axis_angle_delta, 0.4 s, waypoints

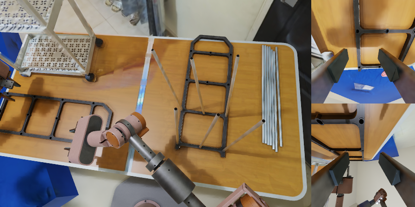R 301 226 86, -3 74 -67, -100 -5 0, 54. L 435 520 82, -1 -1 -100, -100 -6 1, 54. Camera 241 -158 797, 31 17 -93, 20 -97 -10

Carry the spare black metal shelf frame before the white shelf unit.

right position: -0.1 -0.4 0.4; rotation: -0.88 -0.22 0.43 0.2; gripper: 5.4
left position: -0.1 0.1 0.6; rotation: 0.19 0.07 0.98 0.2; gripper: 5.4
